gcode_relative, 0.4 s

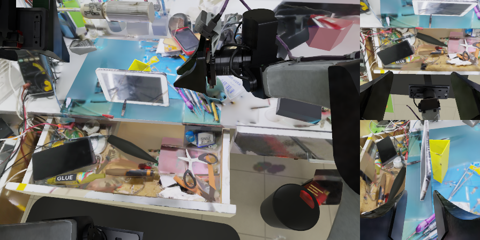R 389 79 122, -2 99 -12, 98 0 -18, 39. L 273 277 316, 48 1 -88, 2 -100 0, 87. Camera 52 4 566, 44 12 -89, 13 -99 -7

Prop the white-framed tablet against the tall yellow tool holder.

T1 G91 G1 X-23.1 Y-13.7 Z21.5 A-0.2 B-3.9 C-0.2 S39.7
